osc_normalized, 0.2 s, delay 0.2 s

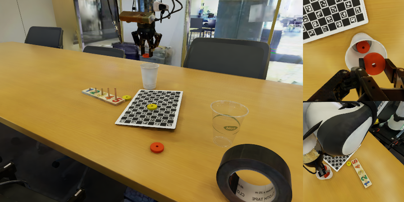R 786 -16 165, 10 1 -100, 13 99 3, 37. Camera -9 -370 352, 83 35 -43, 39 -92 1

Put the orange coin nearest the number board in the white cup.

[0.021, -0.009, -0.028, 0.000, 0.000, 0.000, 1.00]
